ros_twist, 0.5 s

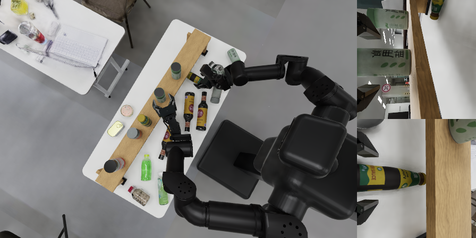R 495 -247 37, 67 -2 -74, -3 -100 0, 76. L 600 7 198, 78 -57 -26, 59 81 0, 80. Camera 397 176 1124, 7 -12 -99, -86 -51 0

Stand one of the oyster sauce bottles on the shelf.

right_twist: {linear: {x: 0.020, y: -0.001, z: -0.024}, angular: {x: 0.00, y: 0.00, z: 0.00}}
right_gripper: {position: 0.071}
left_twist: {linear: {x: -0.047, y: 0.034, z: 0.022}, angular: {x: 0.00, y: 0.00, z: 0.00}}
left_gripper: {position: 0.080}
